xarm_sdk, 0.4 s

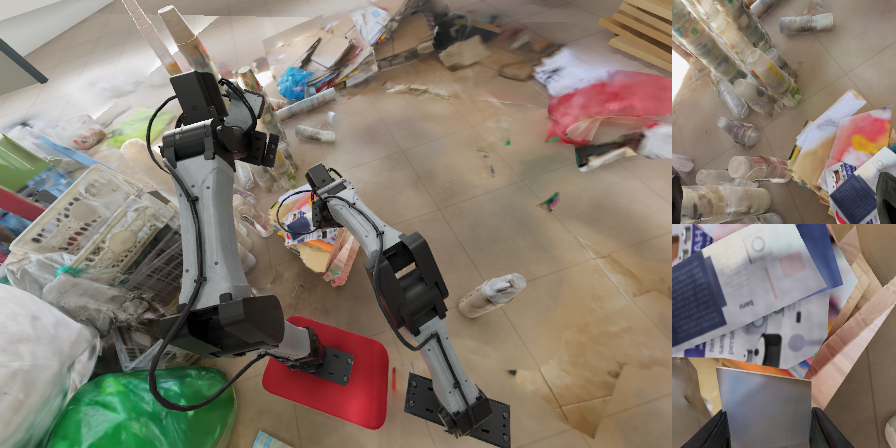R 364 238 313, 17 35 -92, 40 -88 -26, 39. L 384 377 599, 68 36 -64, 13 -91 -38, 97. Camera 35 -1 964, 43 28 -86, 29 -94 -16
right.set_servo_cartesian([363.8, 238.4, 313.1, -164.0, -17.1, 19.8])
right.set_gripper_position(336)
left.set_servo_cartesian([384.0, 376.6, 599.4, -148.9, -42.1, -13.9])
left.set_gripper_position(844)

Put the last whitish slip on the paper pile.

right.set_servo_cartesian([358.0, 296.6, 290.9, -164.9, -20.8, 20.2])
right.set_gripper_position(186)
left.set_servo_cartesian([384.0, 376.5, 599.2, -149.0, -42.1, -13.8])
left.set_gripper_position(845)
